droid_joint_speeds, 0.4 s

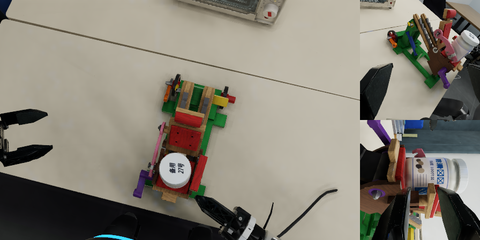R joints 5 -29 -17 -20 -26 -73 28, 174 -73 141, 37 93 2, 0 -2 100, 27. L joints -77 126 -80 -2 -104 21 -71, 223 226 219, 47 -85 -25, -71 -53 46, 81. Camera 143 -40 808, 25 6 -97, 23 -97 0

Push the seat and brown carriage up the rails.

[-0.04, 0.26, 0.07, 0.06, -0.27, -0.16, 0.01, 0.68, 0.00, 0.00, 0.00, 0.00, 0.00, 0.00, 0.00, 0.00]
